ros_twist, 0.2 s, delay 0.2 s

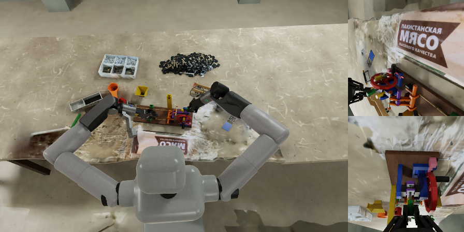R 478 -128 126, 11 56 -82, -99 17 -1, 10. L 436 72 128, 9 -75 -65, -3 65 -76, 19. Camera -122 -22 1145, 48 -1 -88, -5 -100 -1

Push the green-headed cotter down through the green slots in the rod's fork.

right_twist: {linear: {x: -0.001, y: -0.006, z: -0.021}, angular: {x: 0.00, y: 0.00, z: 0.00}}
right_gripper: {position: 0.000}
left_twist: {linear: {x: 0.000, y: 0.000, z: 0.000}, angular: {x: 0.00, y: 0.00, z: 0.00}}
left_gripper: {position: 0.018}
